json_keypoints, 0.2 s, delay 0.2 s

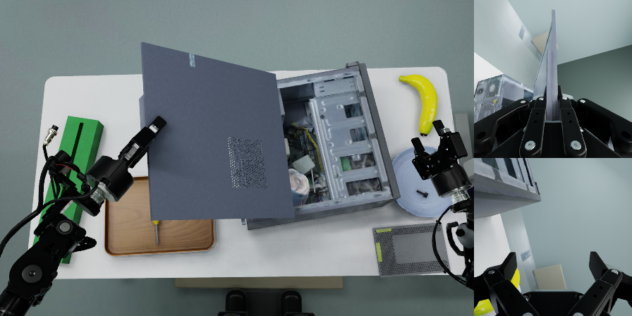R 550 -370 198, 95 30 -10, 17 -24 95, 88. L 489 225 431, 80 -54 -25, 2 -40 92, 13. Camera 211 45 1252, 25 3 -97, 0 -100 -3
{"right": {"points": [436.0, -405.3, 209.8, 540.7, -356.4, 146.7, 559.4, -382.8, 250.1]}, "left": {"points": [392.9, 290.2, 460.9, 489.4, 218.8, 445.6, 488.7, 231.8, 415.5]}}

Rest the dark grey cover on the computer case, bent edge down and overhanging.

{"left": {"points": [398.7, 232.8, 424.9, 496.2, 164.1, 407.9, 495.4, 170.7, 389.0]}}
